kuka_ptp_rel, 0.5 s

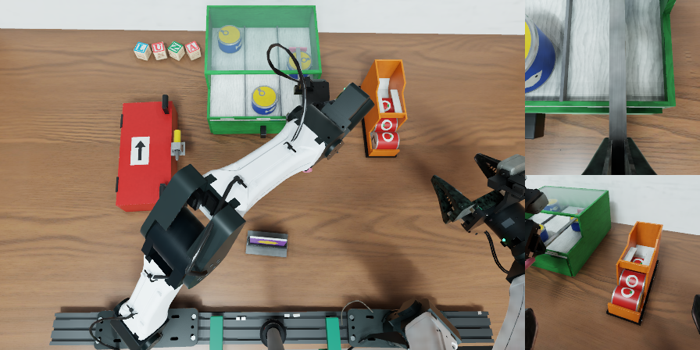R joints -48 60 36 -23 -69 -44, 268 -317 236, 87 42 -28, 44 -90 1, 94. L joints -47 127 103 -41 -28 -40, 421 -69 112, 59 5 -81, 3 -100 -4, 10. Camera 72 39 785, 32 -2 -95, 0 -100 3

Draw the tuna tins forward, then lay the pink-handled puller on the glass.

R: GRIP(93.4)
L: PTP_REL {A1 -6.45, A2 -7.54, A3 -10.56, A4 -0.11, A5 -2.62, A6 -6.78}
L: GRIP(0.0)
